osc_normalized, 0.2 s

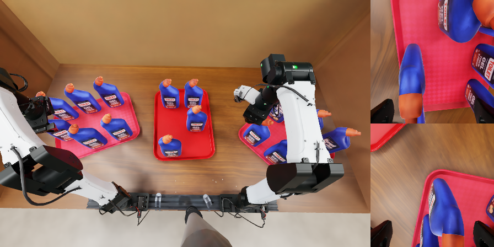R 309 -254 253, 8 0 -100, 83 -56 7, 72. L 261 483 261, 12 9 -99, 91 40 14, 71. Camera 5 6 811, 42 -1 -91, 1 -100 1

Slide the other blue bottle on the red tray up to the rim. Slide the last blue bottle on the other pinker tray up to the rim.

[0.034, 0.165, 0.000, 0.009, -0.035, 0.127, -0.53, 0.017, 0.075, 0.005, 0.020, -0.014, 0.002, -0.53]
